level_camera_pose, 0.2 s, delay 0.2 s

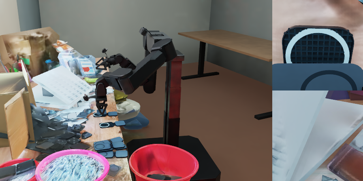R -282 600 2165, -94 31 -13, -14 -1 99, 99. L -210 760 1729, 0 100 1, -16 -1 99, 76. Base. Camera 793, 0 34 94, 100 0 0
R429650791406531487486499599099 L448690682500600501484499599076 B500500500

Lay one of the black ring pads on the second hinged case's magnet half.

L448692682500600501484499599072
